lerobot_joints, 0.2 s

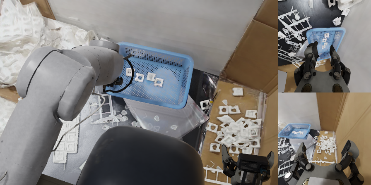R joints -127 -78 96 -136 -77 -6 15, 354 -238 221, 95 16 -25, 17 -99 -1, 121. L joints -40 -100 88 -93 160 11 2, 478 189 146, 27 1 -96, 95 17 26, 36. Camera 84 -18 1323, 28 9 -95, 31 -95 0
{"right_j1.pos": -126.8, "right_j2.pos": -78.3, "right_j3.pos": 96.5, "right_j4.pos": -135.6, "right_j5.pos": -77.2, "right_j6.pos": -5.5, "right_j7.pos": 14.9, "right_grip.pos": 100, "left_j1.pos": -39.5, "left_j2.pos": -100.0, "left_j3.pos": 87.8, "left_j4.pos": -93.1, "left_j5.pos": 159.8, "left_j6.pos": 10.8, "left_j7.pos": 2.0, "left_grip.pos": 30}

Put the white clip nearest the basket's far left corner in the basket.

{"right_j1.pos": -126.8, "right_j2.pos": -78.3, "right_j3.pos": 96.5, "right_j4.pos": -135.6, "right_j5.pos": -77.2, "right_j6.pos": -5.5, "right_j7.pos": 14.9, "right_grip.pos": 100, "left_j1.pos": -41.4, "left_j2.pos": -99.7, "left_j3.pos": 88.3, "left_j4.pos": -96.3, "left_j5.pos": 160.3, "left_j6.pos": 8.8, "left_j7.pos": 0.9, "left_grip.pos": 30}
